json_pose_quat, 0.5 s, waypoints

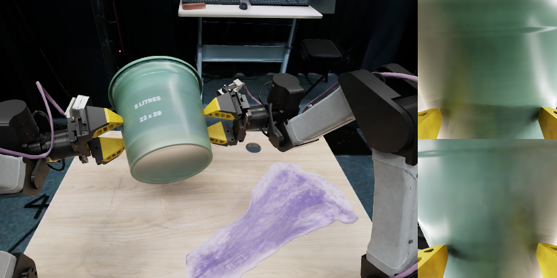R 324 -8 208, -22 98 2, 28 8 -96, 73. L 280 177 212, 34 -94 1, -32 -11 94, 80. Camera -168 9 563, 77 -3 -63, -2 -100 2
{"right": {"position": [0.324, -0.008, 0.208], "rotation": [0.712, -0.678, -0.179, -0.028], "gripper": 0.073}, "left": {"position": [0.280, 0.177, 0.212], "rotation": [0.668, 0.704, 0.002, 0.241], "gripper": 0.080}}

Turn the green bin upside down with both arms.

{"right": {"position": [0.302, 0.032, 0.226], "rotation": [0.692, -0.708, -0.063, 0.124], "gripper": 0.071}, "left": {"position": [0.258, 0.182, 0.219], "rotation": [0.695, 0.686, 0.183, 0.116], "gripper": 0.079}}
